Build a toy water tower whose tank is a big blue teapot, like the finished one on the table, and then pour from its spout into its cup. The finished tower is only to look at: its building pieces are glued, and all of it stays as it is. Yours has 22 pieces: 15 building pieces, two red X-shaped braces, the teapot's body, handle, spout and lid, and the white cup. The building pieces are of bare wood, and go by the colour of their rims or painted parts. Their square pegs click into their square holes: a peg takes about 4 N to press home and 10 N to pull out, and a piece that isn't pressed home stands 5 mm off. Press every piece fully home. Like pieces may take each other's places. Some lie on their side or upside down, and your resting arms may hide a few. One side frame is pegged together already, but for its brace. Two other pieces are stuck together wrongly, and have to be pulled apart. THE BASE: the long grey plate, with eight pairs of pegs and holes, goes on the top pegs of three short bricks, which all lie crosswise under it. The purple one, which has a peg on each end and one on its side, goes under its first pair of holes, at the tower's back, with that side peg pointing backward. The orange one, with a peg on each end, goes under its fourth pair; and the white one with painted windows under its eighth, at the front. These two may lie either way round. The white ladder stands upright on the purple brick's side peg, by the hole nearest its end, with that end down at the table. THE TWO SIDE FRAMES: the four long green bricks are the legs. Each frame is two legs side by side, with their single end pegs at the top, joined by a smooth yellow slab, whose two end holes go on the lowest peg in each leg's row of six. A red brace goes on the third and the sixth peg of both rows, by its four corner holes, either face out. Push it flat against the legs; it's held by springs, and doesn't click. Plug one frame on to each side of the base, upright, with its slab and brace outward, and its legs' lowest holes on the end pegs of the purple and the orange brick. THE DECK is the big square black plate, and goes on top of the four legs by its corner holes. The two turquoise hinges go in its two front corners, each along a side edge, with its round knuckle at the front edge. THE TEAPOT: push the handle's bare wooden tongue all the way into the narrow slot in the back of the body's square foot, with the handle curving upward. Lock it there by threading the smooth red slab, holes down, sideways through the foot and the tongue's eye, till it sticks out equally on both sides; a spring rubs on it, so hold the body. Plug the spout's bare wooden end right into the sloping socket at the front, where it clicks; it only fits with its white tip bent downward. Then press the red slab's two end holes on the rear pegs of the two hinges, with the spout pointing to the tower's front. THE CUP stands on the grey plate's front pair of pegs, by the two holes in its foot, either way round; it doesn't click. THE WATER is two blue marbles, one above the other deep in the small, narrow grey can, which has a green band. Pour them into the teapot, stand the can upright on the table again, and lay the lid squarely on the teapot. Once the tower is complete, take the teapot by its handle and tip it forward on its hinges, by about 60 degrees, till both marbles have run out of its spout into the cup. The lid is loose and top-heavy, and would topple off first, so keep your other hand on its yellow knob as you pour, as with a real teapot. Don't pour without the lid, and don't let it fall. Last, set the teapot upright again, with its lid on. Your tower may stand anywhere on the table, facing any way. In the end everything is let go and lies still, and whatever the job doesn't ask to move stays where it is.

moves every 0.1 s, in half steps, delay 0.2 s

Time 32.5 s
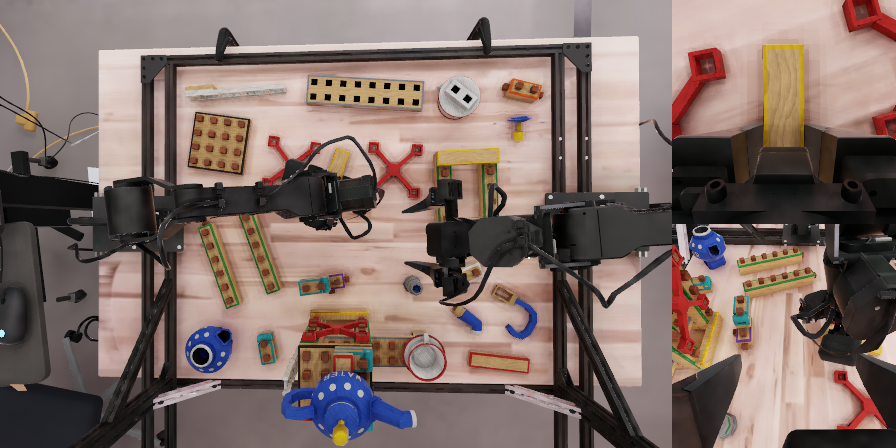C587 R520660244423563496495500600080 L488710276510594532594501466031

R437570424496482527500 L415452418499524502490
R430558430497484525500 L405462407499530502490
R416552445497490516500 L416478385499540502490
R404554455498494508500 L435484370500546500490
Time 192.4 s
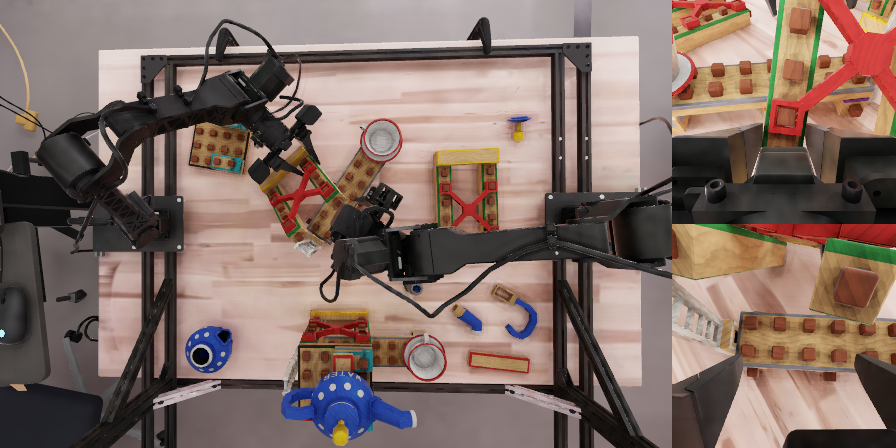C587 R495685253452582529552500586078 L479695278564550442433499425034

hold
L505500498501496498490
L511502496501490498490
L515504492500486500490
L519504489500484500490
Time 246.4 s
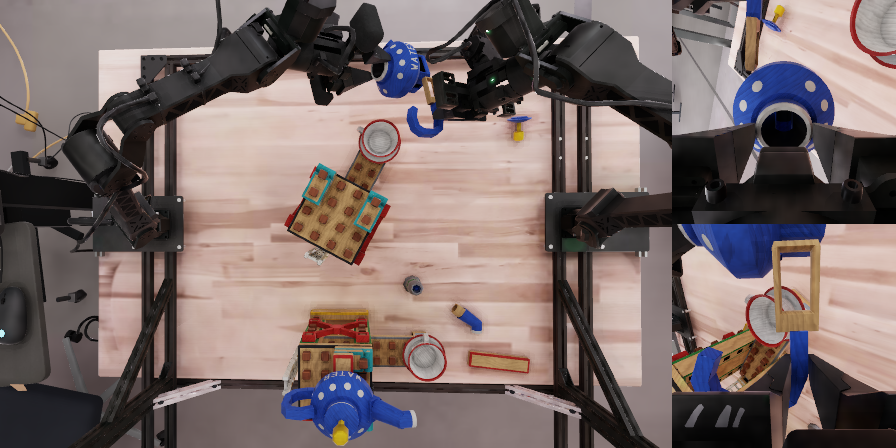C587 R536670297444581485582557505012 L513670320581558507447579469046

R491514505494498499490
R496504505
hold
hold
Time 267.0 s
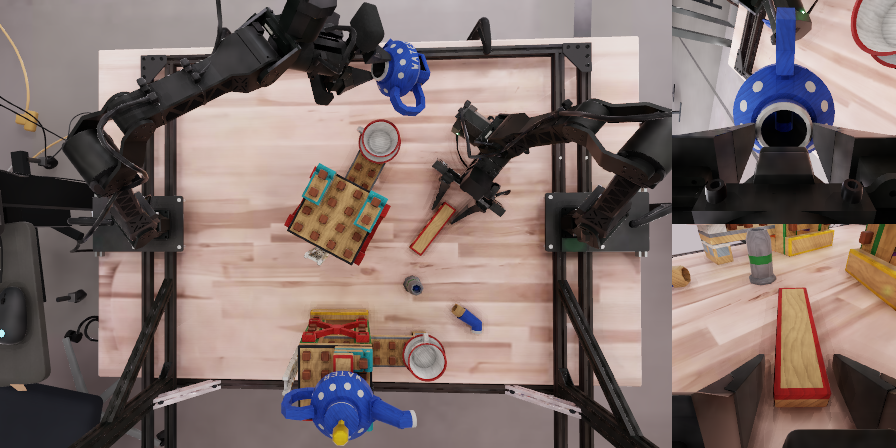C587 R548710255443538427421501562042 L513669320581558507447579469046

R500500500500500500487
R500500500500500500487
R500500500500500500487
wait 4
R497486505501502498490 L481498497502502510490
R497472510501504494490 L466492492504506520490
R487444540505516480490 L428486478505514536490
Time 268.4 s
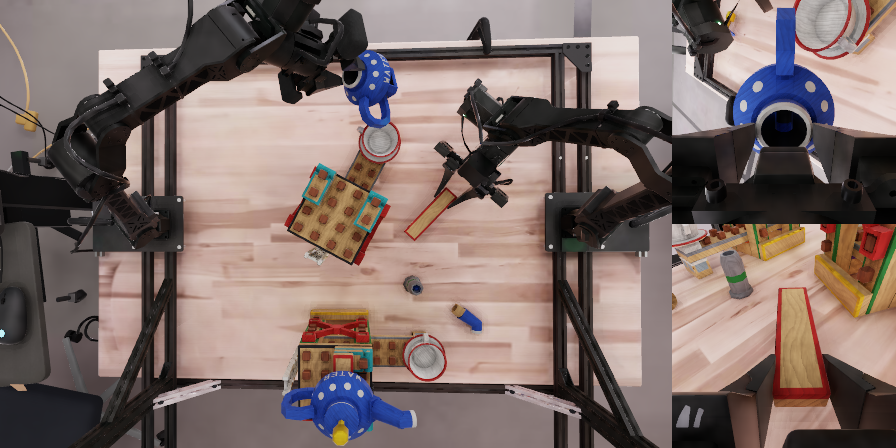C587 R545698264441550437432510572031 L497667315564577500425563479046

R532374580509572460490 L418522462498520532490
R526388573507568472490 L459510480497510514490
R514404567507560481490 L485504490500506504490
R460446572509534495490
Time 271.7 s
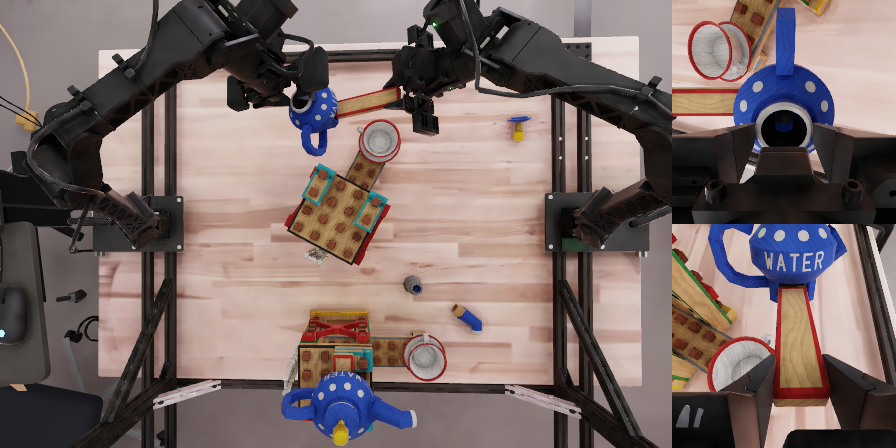C587 R514673308431572493497507600031 L477670306541591491409541493046

R493502501
R491502500
R489502499
R489504499
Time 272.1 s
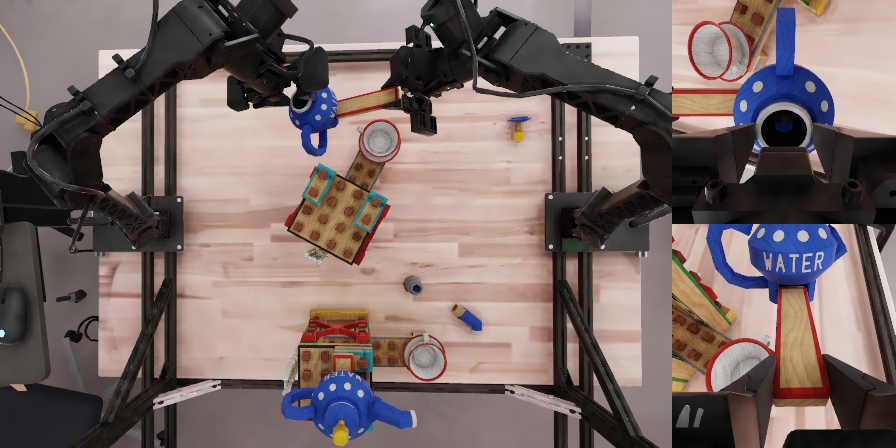C587 R513673308431572493497507600031 L477670306541591491409541493046

R493502501
R496502500
hold
hold
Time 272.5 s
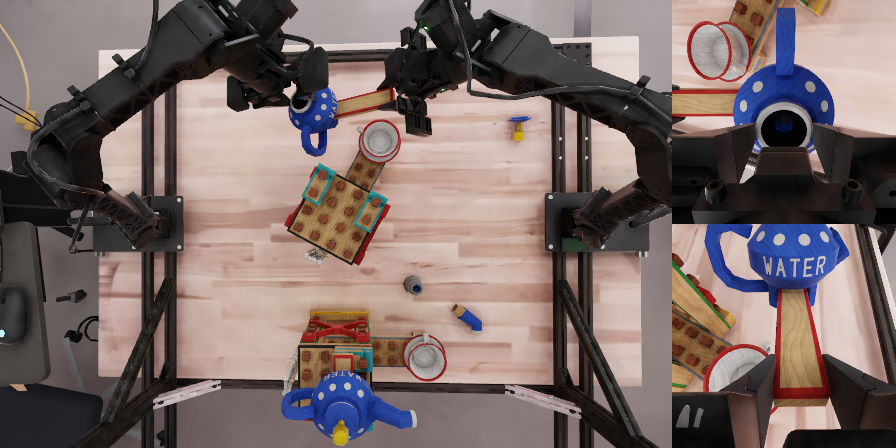C587 R512674308431572493497507600031 L477670306541591491409540493046

hold
hold
R493504501499500502508
R487508500
R479510497 L502498501
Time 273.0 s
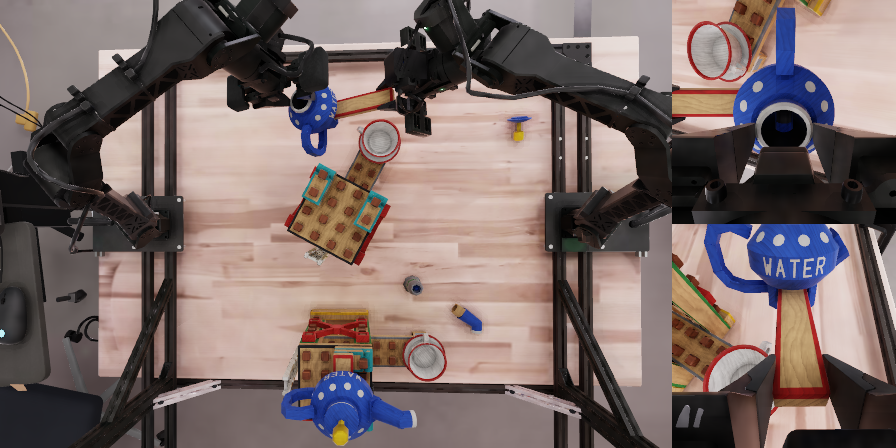C587 R511674308431572493497507600031 L477670306541591491409540493046

R477510497
R477510497 L502498501
R477510497
R477508497 L502498501501500498490
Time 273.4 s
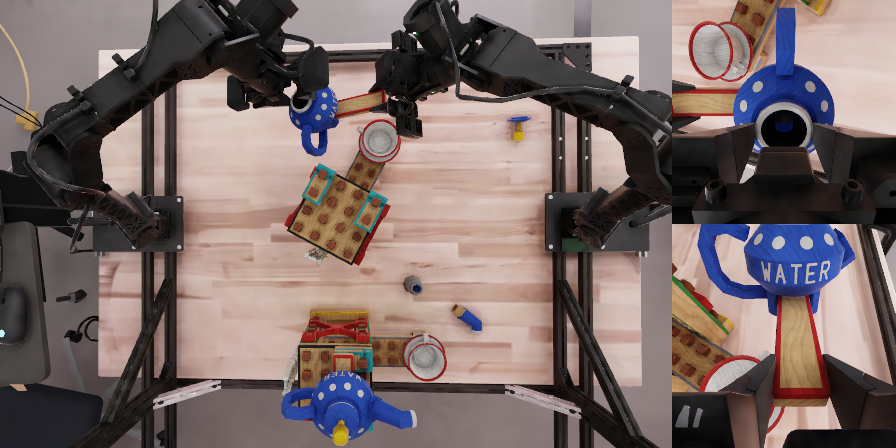C587 R507676307431572493497507600031 L477670306541591491409541494046

R479508498 L502496501
R480508499
R479506498 L502500501
R479508498
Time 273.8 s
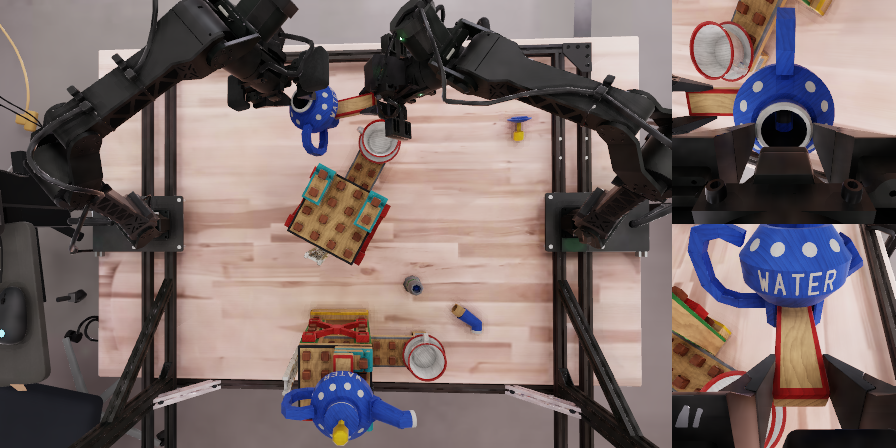C587 R503678307431572493497507600031 L477670306541591491409541494046

R481506497
R483508498
R481506497
R481506497
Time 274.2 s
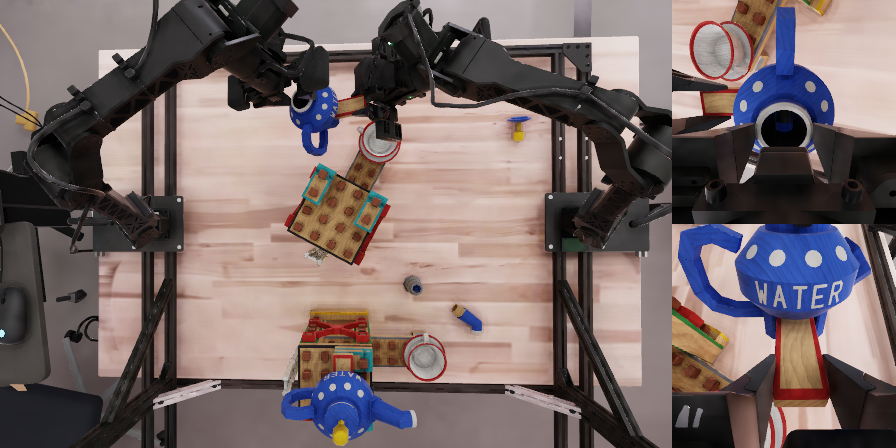C587 R499679307431572493497507600031 L477670306541591491409541494046

R483506498
R486506497
R487506500
R487506500
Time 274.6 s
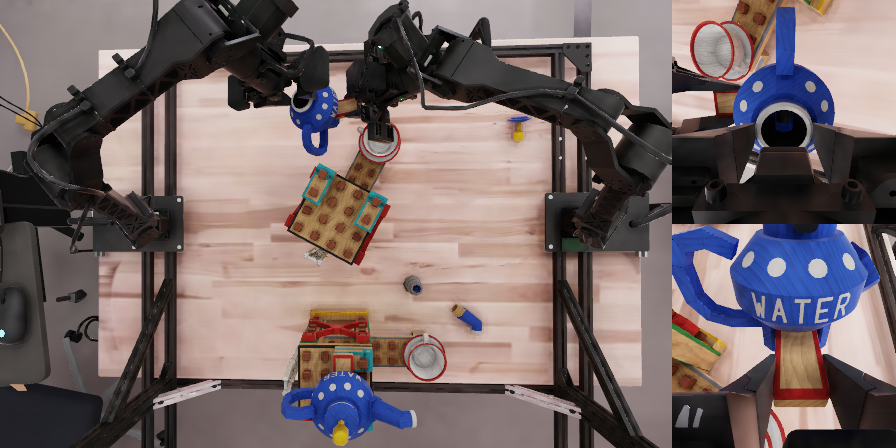C587 R496681307431572493497507600031 L477670306542591491409541494046

R486508497 L498500499
R487506498 L498502499
R487506498 L497504501
R490504497
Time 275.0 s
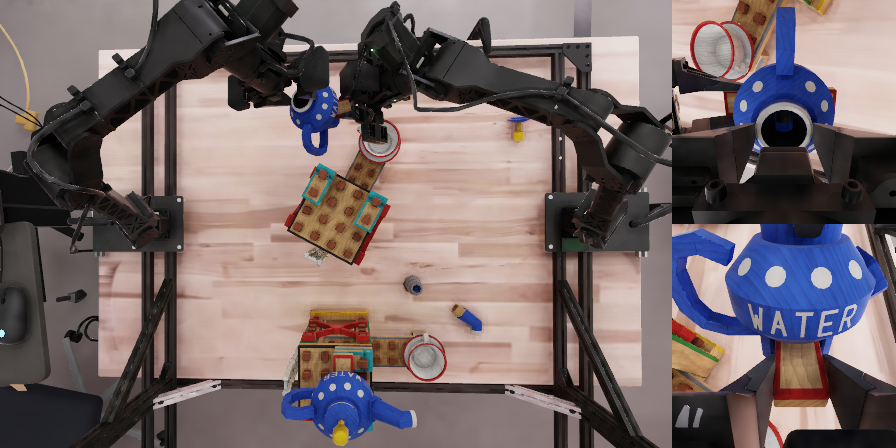C587 R494682306431572493497507600031 L477670306542591491409541494046

R495500497
L498502499499500502490
L496504498
R500500500
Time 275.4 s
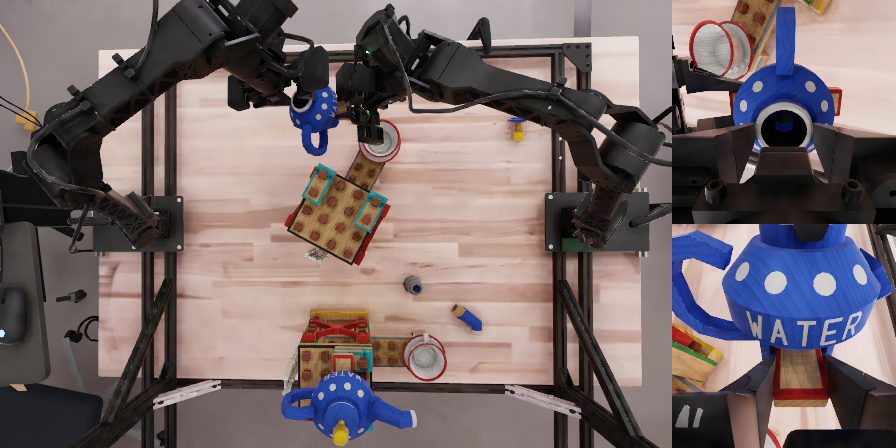C587 R492682306431572493497507600031 L477670306541591491409541493046

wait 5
R502500501499500497500 L497502501
R504498502500500496500 L496502498499498502490
R502496501500500496500 L496502498
R502498501
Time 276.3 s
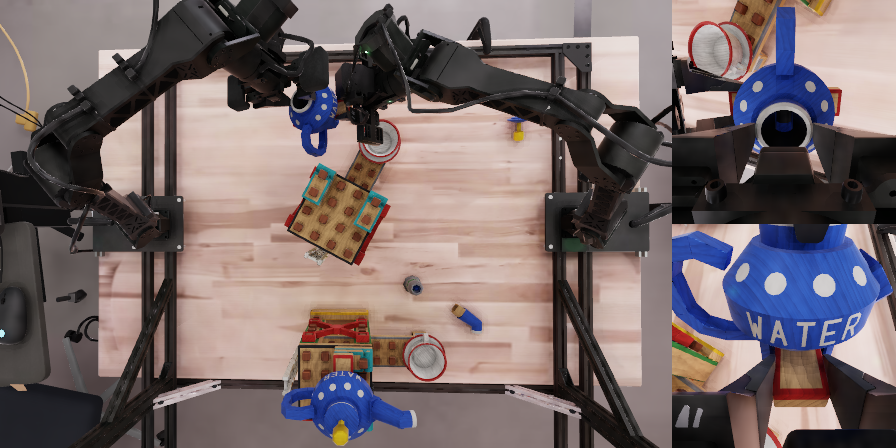C587 R492682306432573492497508600031 L477670306541591491409541493046

R502498501
hold
L500500500
R500500500 L503500499
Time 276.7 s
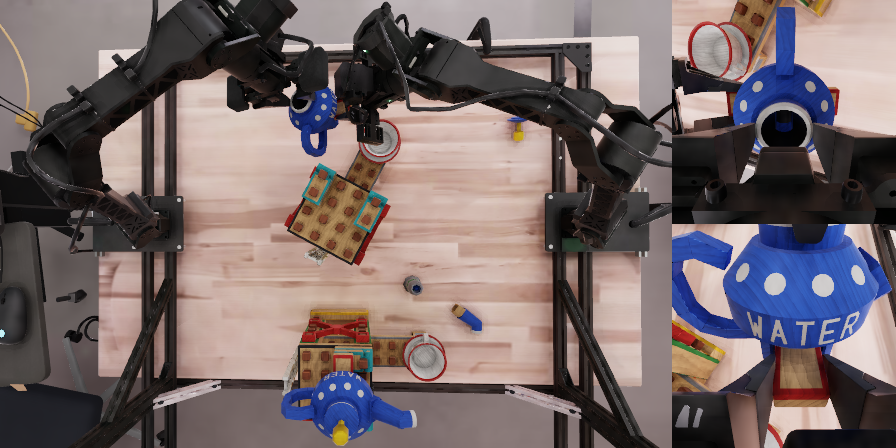C587 R492682306433574492497508600031 L477670306541591491409541493046

hold
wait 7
R500500500501500498490
hold
L500500500501502498519
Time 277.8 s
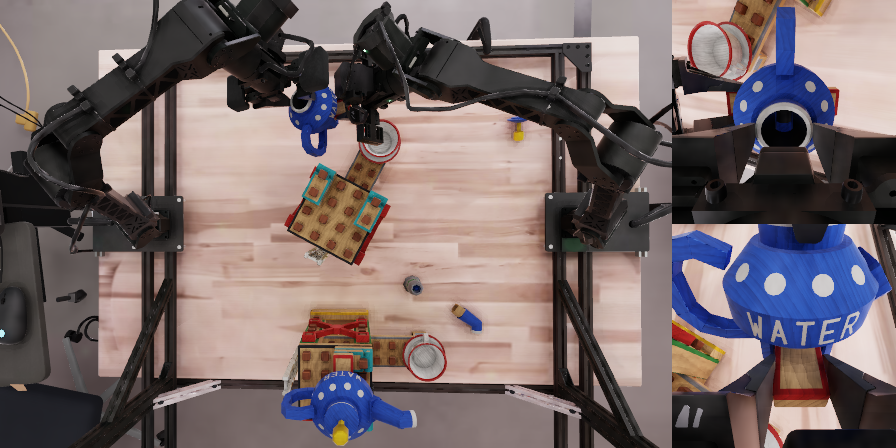C587 R492682306433574492497508600031 L477670306541591491409540493046

L500500500501502498519
L501502498500502500515
hold
R499496497
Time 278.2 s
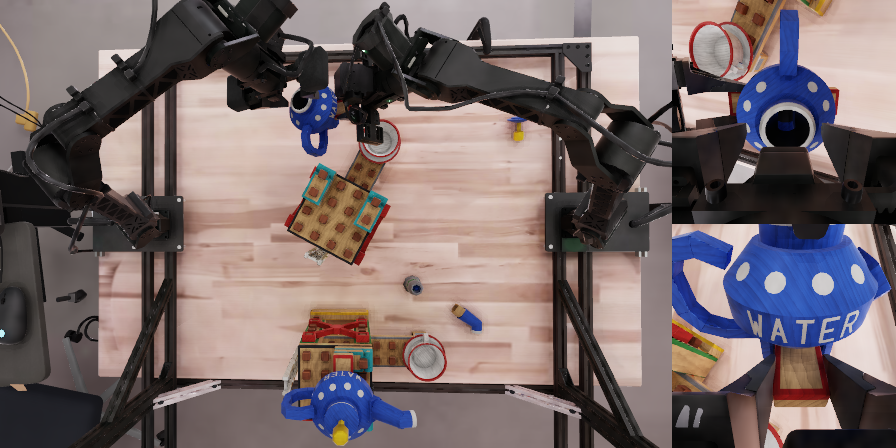C587 R493683306434575492498508600031 L477670306541591491409541493062

R500496500
R500498500
L497498501
L497494501
L494484504504504493500
L488474505510510485500
L484480510531528464500
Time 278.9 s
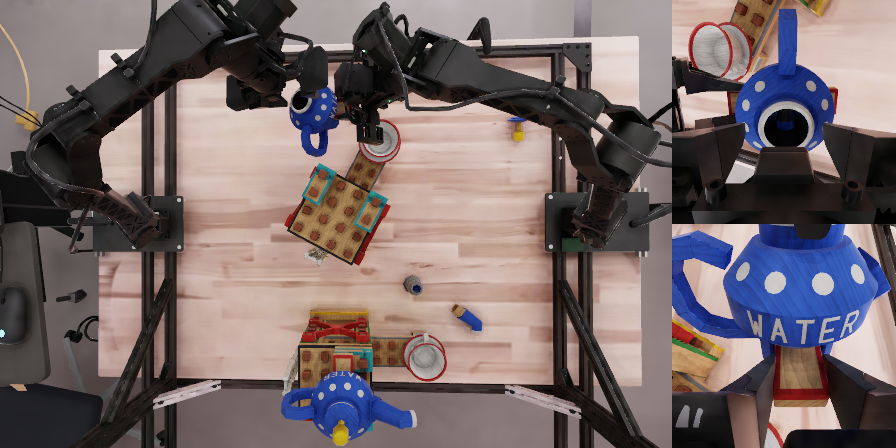C587 R493682306434575492498508600031 L476669306542590491409541494063

L482488509548544448500
L482496505565552441500
L482500500576552441500
L503504504582550447500
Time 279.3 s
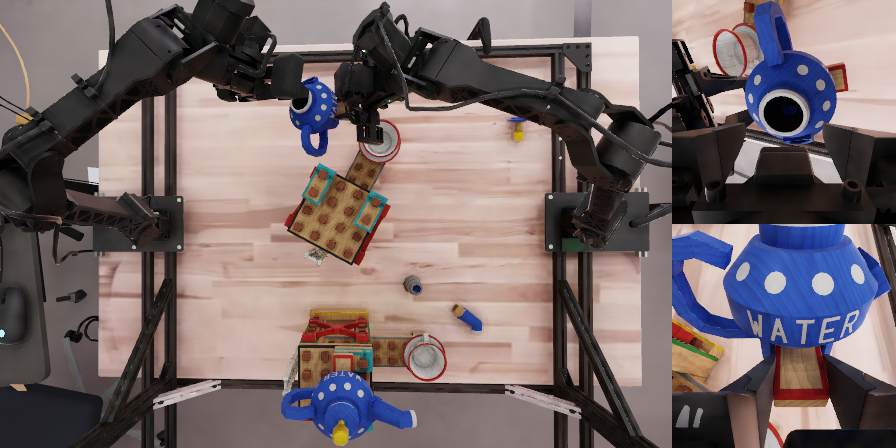C587 R493682306434575492498508600031 L473666308564577499426562525063

L522504511584550452500
L526502506588546456500
L521500499590542457500
L510498489575532465500
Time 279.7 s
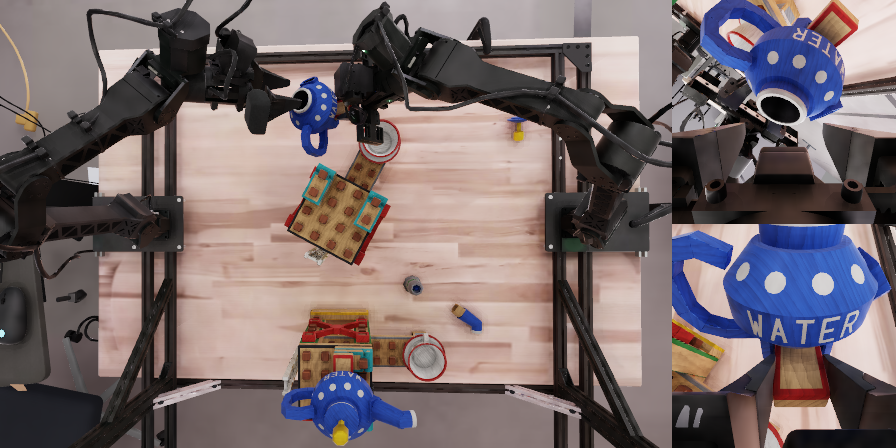C587 R493682306434575492498508600031 L475666309589545506468552579063

L503498484560524474500
L500496491534512485500
L499498497512504495500
hold
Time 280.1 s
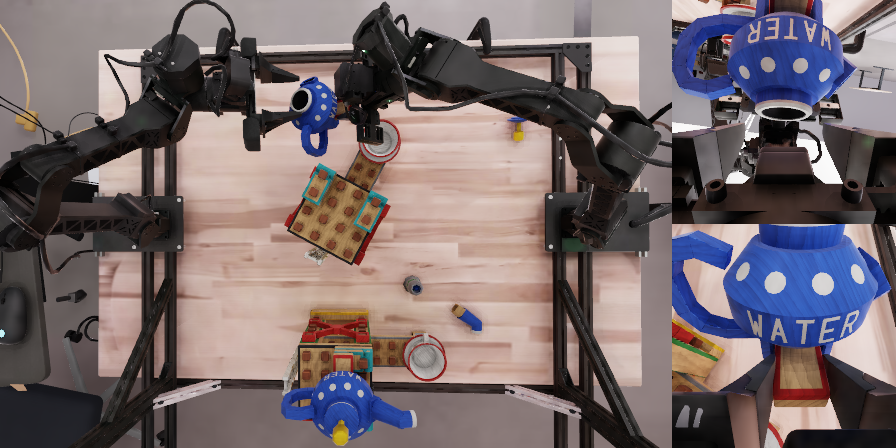C587 R493682306434575492498508600031 L477665307598521502495512599063

hold
hold
hold
L503510499501502498500
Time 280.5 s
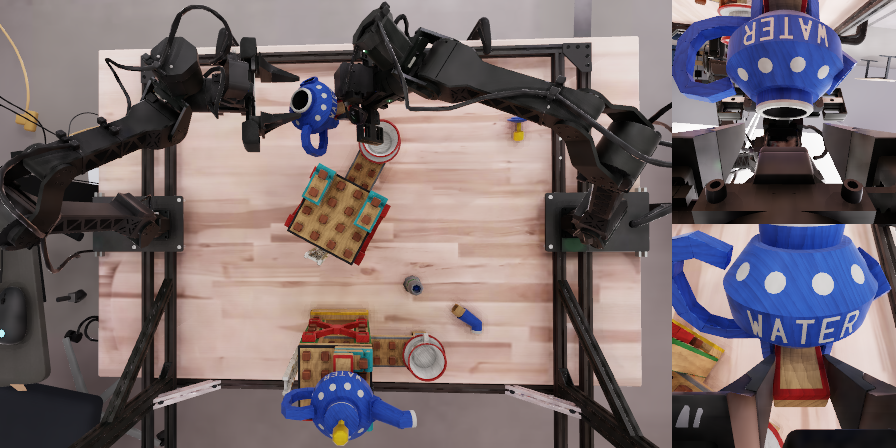C587 R493682306434575492498508600031 L477665307598520502496510599063

L507518499
L509520500502500496500
L509518500501500494500
L504510500500500496467
L500502500500500500467
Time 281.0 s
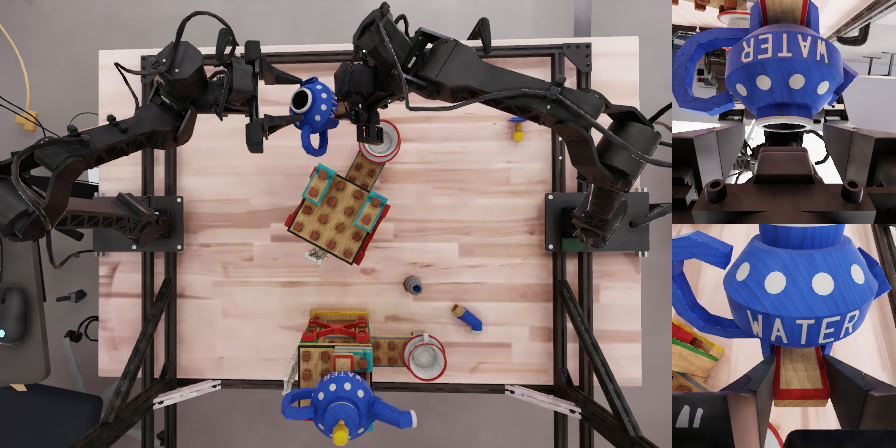C587 R493682306434575492498508600031 L478668307598518501497509600063

L500500500500500500478
L500500500500500500485
L500502500500500500485
L500500500500500500485
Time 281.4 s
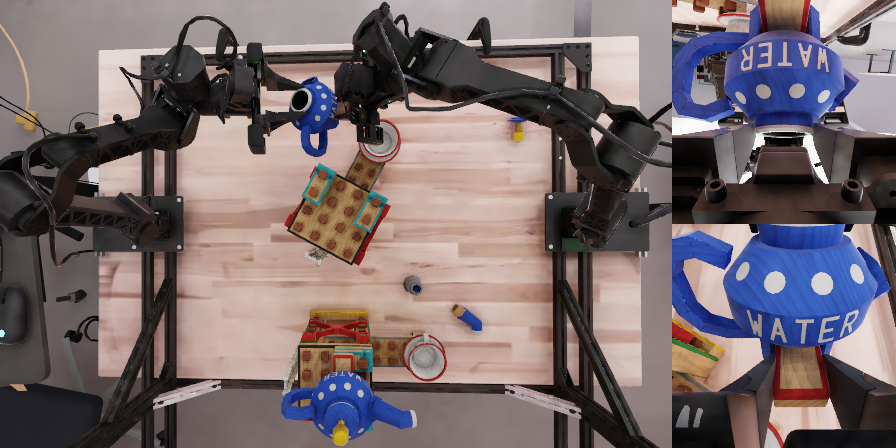C587 R493682306434575492498508600031 L478669307599517501497509600046

hold
hold
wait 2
R500502500500500500514
R500502500500500500514
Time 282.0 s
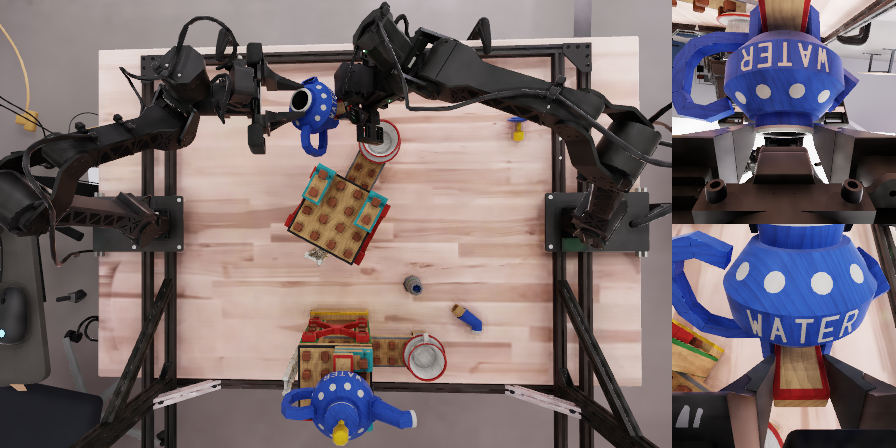C587 R493682306434575493498508600031 L478669307599517501497509600046

R500496500499500502511
R503498499
R513478500
R521454503
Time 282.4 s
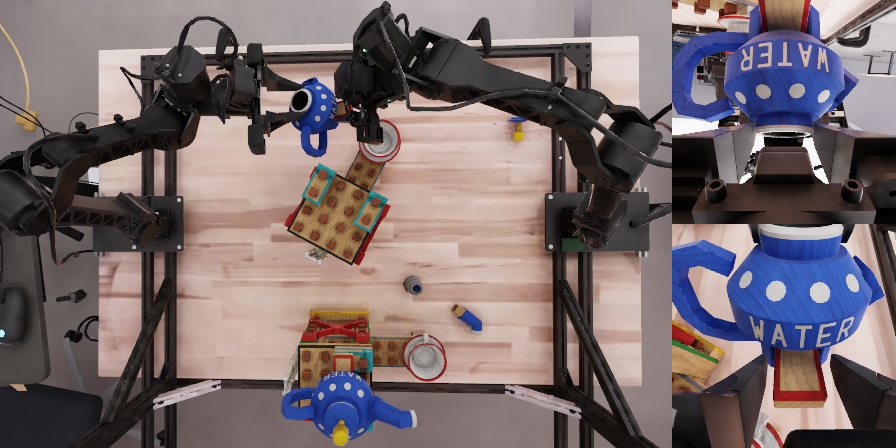C587 R492681306433574492497508600044 L478670307598518501497510599046

R523444503
R521448502
R513472502
R504490500
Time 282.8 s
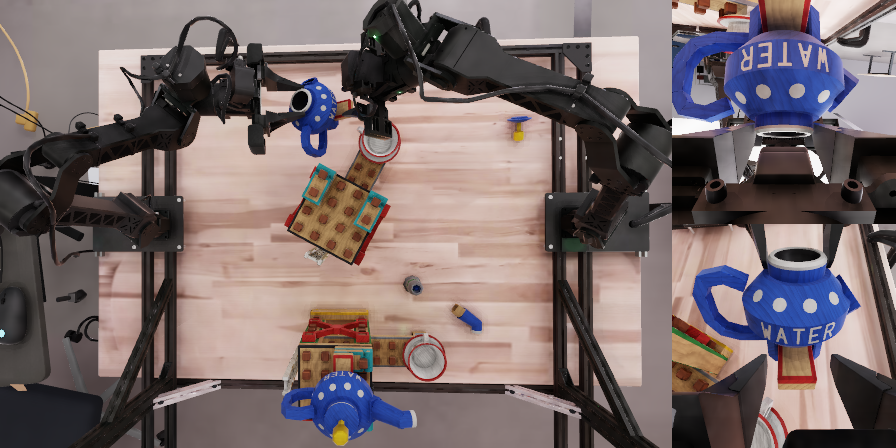C587 R496672307433574492498508600044 L478670307598518501497510599046

hold
hold
hold
hold
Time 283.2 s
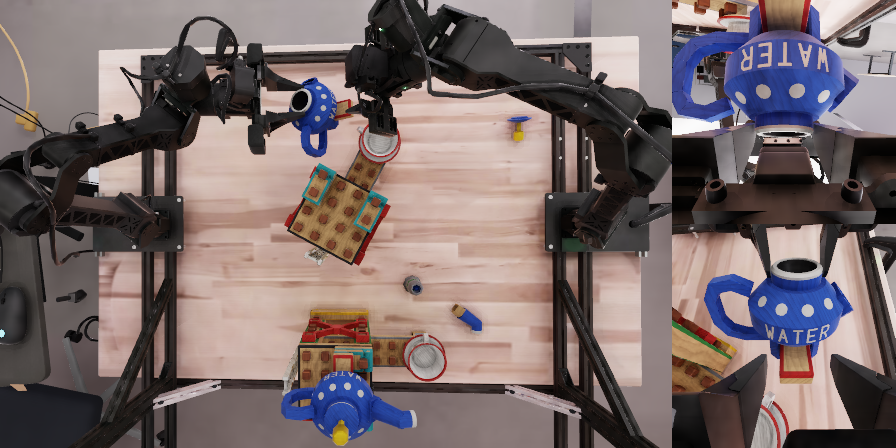C587 R497669307433574492498508600044 L478670307598518501497510599046

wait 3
R501484485497502496500
R502466468495502493500
R512436439491506487500
R521408417488510483500
R535398401487512480500
R547400400486510482500
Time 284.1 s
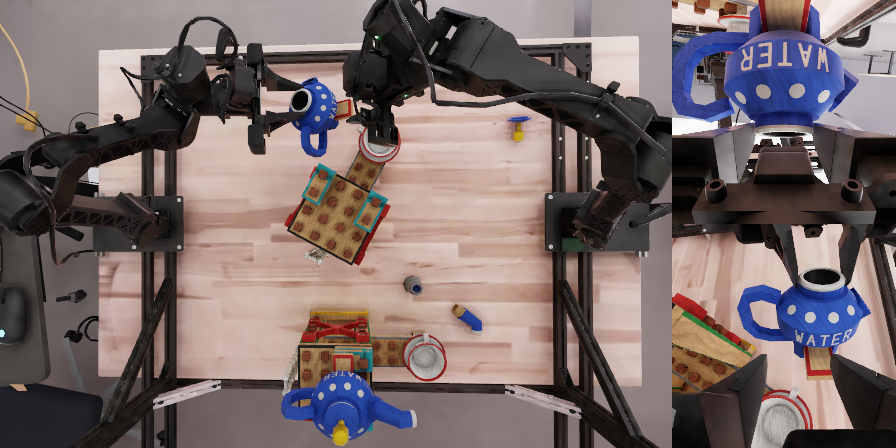C587 R498661298438578491500512599044 L478670307598518501497510599046

R558418395488512479500
R564432389491514478500
R557478365494518472500
R550516348494520468500
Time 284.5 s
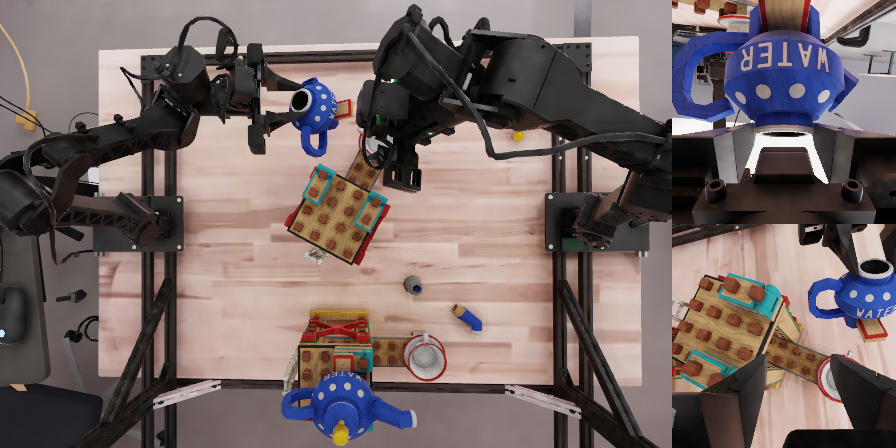C587 R507642277449585488510520597044 L478670307598518501497510599046

R552544340498522468500
R562550348506524470500
R573548360513524478500
R583542372519524485500
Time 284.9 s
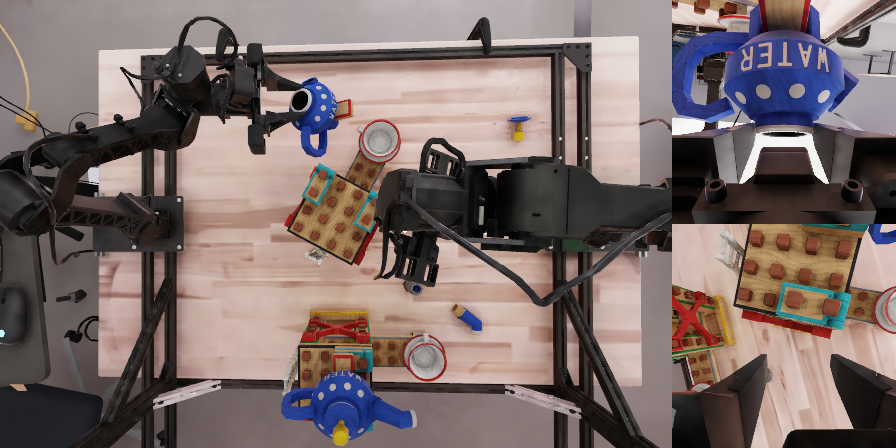C587 R518644247467594493528517595044 L478670307598518501497510599046

R592536389521522494500
R595532402521520502500
R598528419522518511500
R600524429522516518500
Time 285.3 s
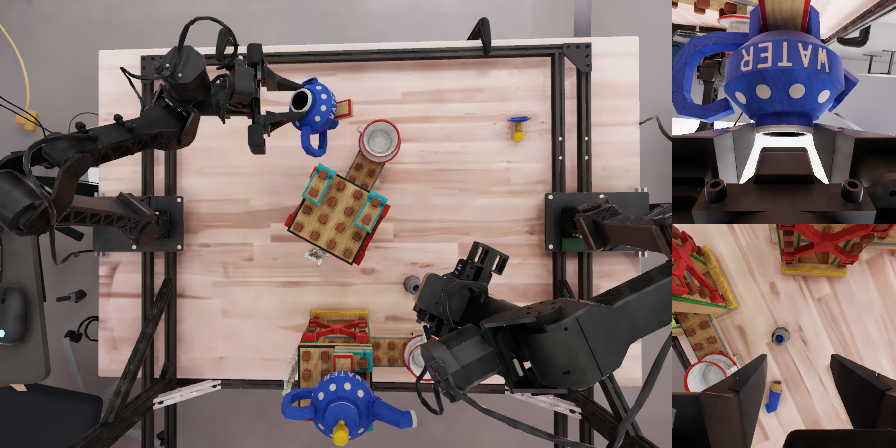C587 R536652221475596510543502590044 L478670307598518501497510599046

R592524440518514527500
R583526449514510531500
R553560450511510528500
R530592448510508525500
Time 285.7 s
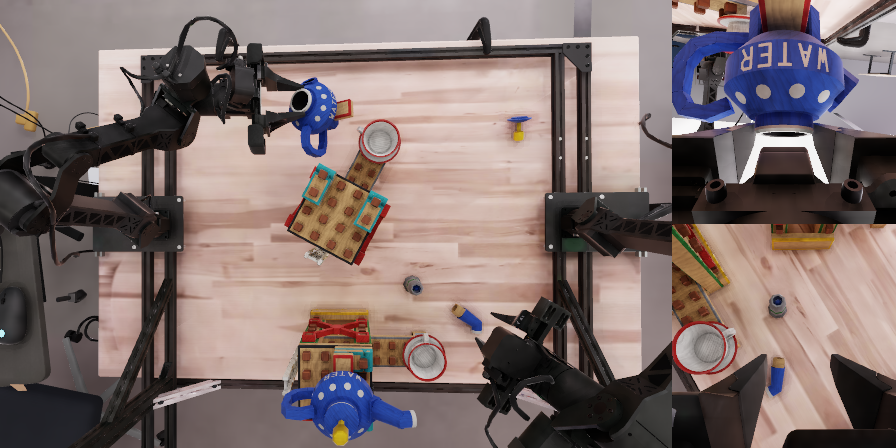C587 R555658207464589527552495585044 L478670307598518501497510599046

R515624456510508521500
R513638464511508519500
R516634481509506518500
R519622494508504520500
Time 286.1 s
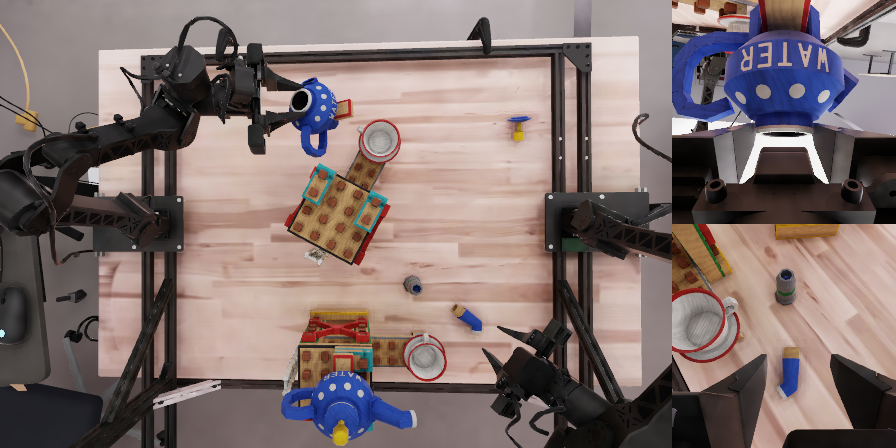C587 R561677197452580536557498582044 L478670307598518501497510599046

R516580499505502513500
R510546503504500506500
R503516504
R502506501
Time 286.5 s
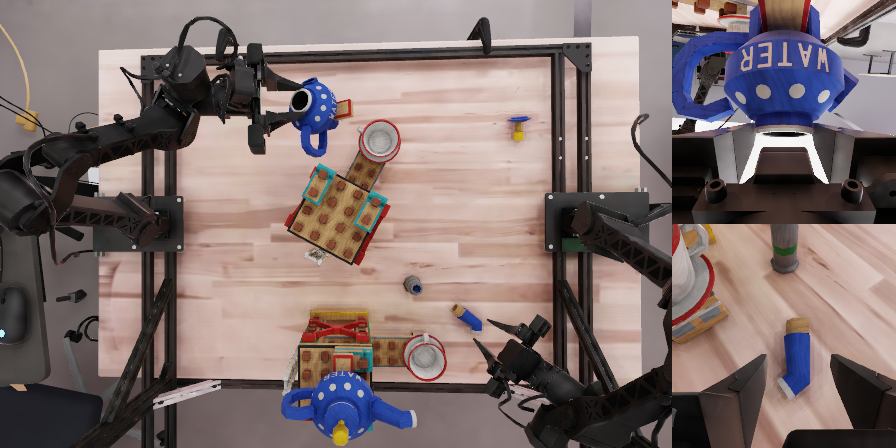C587 R565698196445573540559500581044 L478670307598518501497510599046

hold
hold
hold
R495518506
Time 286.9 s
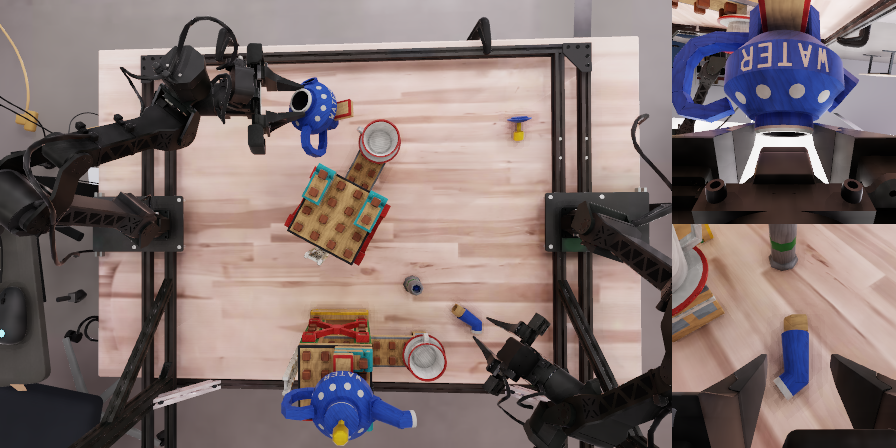C587 R565699196444572541559500581044 L478670307598518501497510599046

R489534508
R485548513
R482552514
R488538510
R494520504
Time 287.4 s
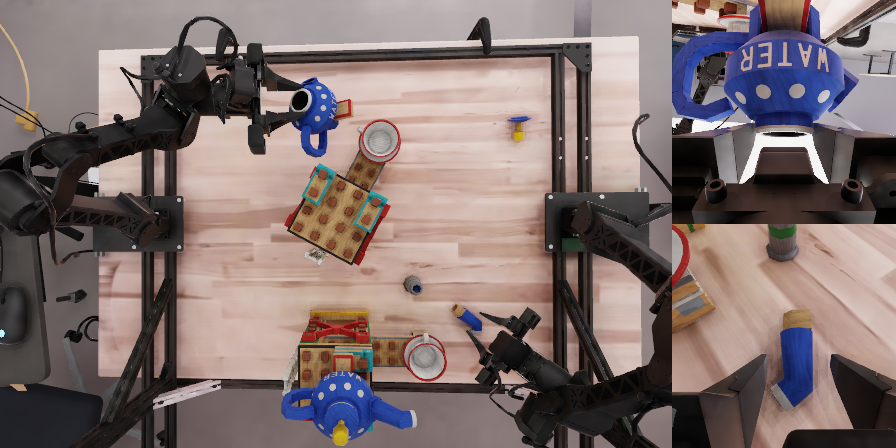C587 R563706198444572541559500581044 L478670307598518501497510599046

R499506502500500500466
R499502502500500500466
R499502502500500500478
R501500503500500500485
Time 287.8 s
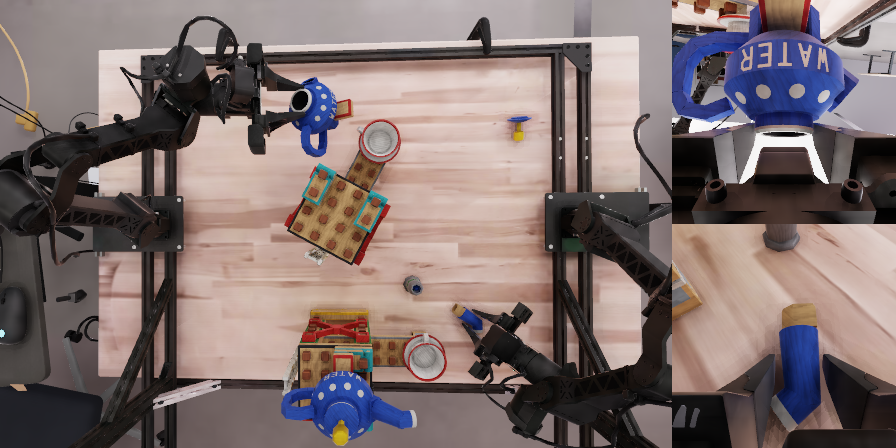C587 R562710199444572541559500581029 L478670307598518501497510599046

R500500500500500500485
R501500503502500501485
hold
hold
hold
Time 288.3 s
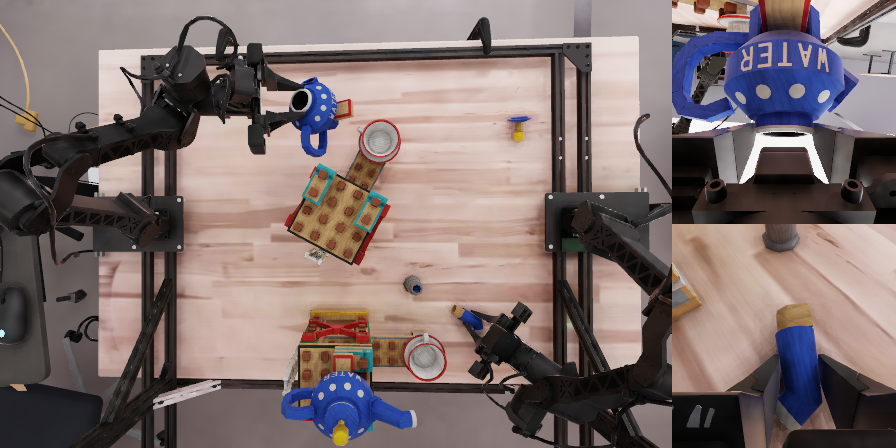C587 R562710199444572541559500581026 L478670307598518501497510599046

hold
R500484500 L482498496502500505490
R498468499502498496490 L463496489504498511490
R493426501505492489490 L449504477509506522490
R488394505510486480490 L447512467514514531490
R491370518512478475490 L482512469524536532490
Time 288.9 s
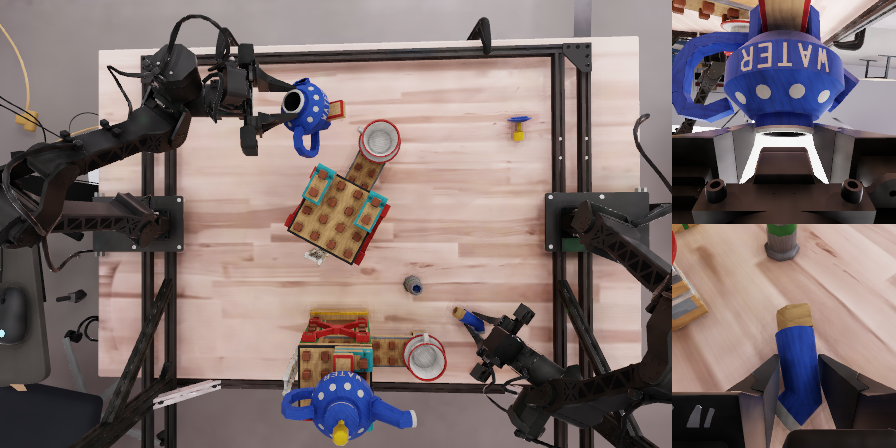C587 R561705199445573541558499581026 L474669306597522502496507600046

R497362534515474469490 L517514475532552531490
R505362549513472469490 L536504471534566521490
R509364558511470470490 L536502462531572515490
R495396555510464465490 L530490461522566506490
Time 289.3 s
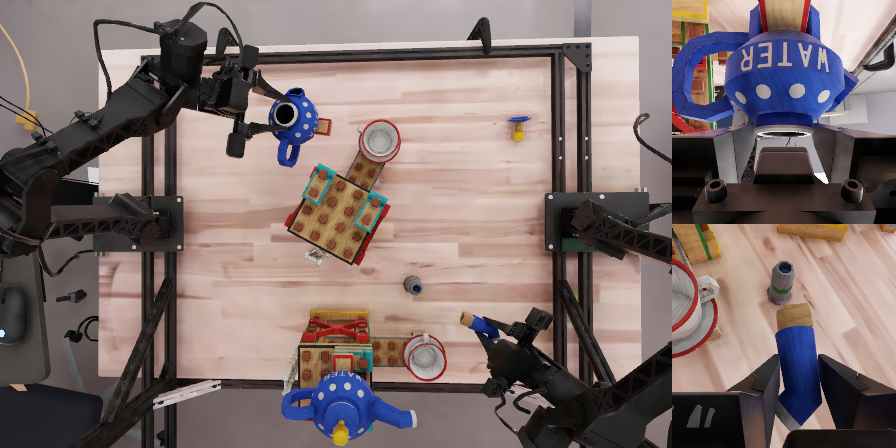C587 R560680204453579540543481588026 L472671300588543482524491597046

R478426549508460461490 L523484462515560501490
R449458540503452462490 L512490475507536499490
R430472533500448464490 L506494487503516499490
R420476536498440472490 L502498496
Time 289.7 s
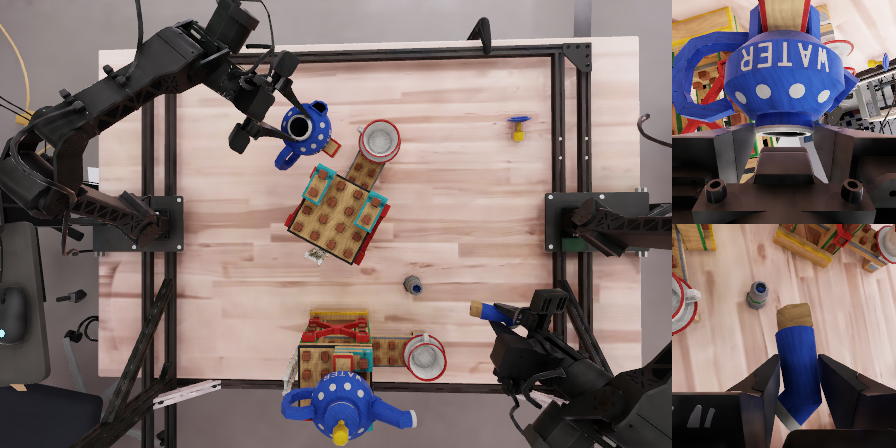C587 R557661214464587534513469594026 L477669293573551454562480576046

R416474544497438479490
R413468555499436488490
R413464564498434495490
R416456577503432504490
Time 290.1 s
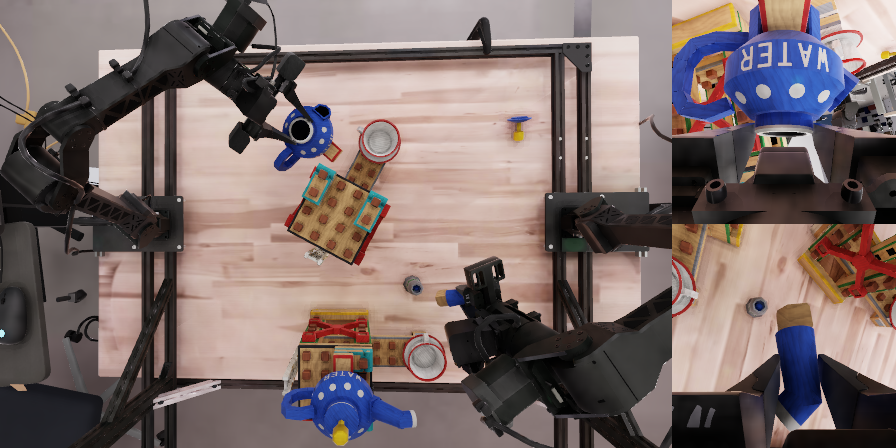C587 R541656223470594518468472591025 L478669292571551452565479573046

R417452586506430510490
R423446598514428516490
R429444608518430522490
R441438620529432528490
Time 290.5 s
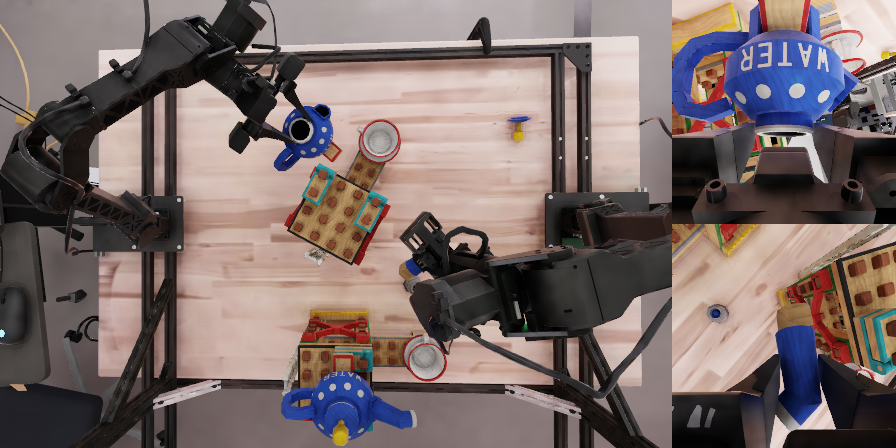C587 R524647239463593505431469566025 L478669292571551451565479573046

R448434628534432530490
R450452629541438529490
R449476626542446527490
R442524614540456524490
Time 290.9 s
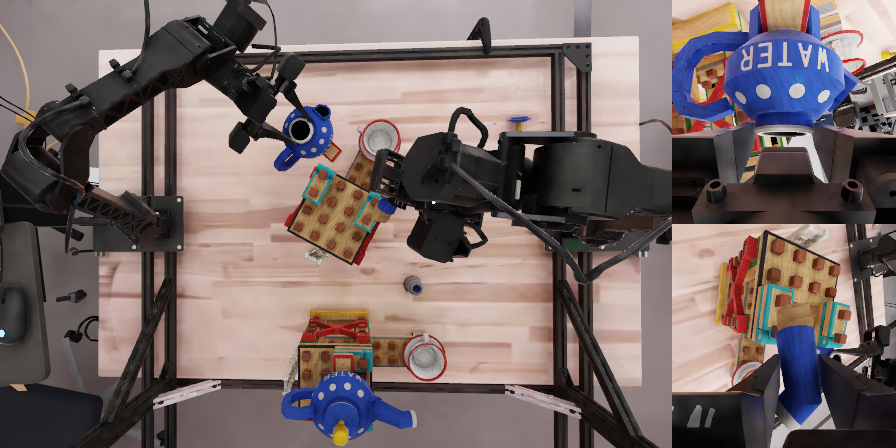C587 R512635264445584500418447520025 L478669292571551451565479573046

R435562604537462520490
R441592598537468516490
R451598599539470515490
R471590586536474513490
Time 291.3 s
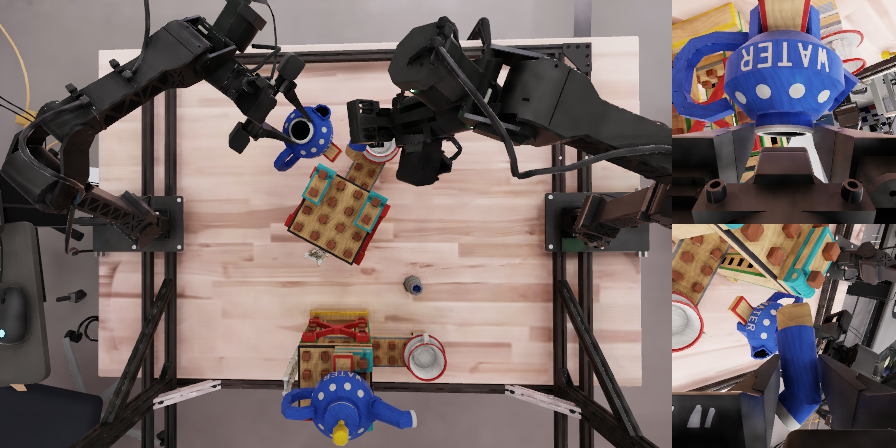C587 R500642287432574502428434480025 L478669292571551451565479573046

R484578574532476511490
R493546546519486507490
R497522521509494504490
R500504504
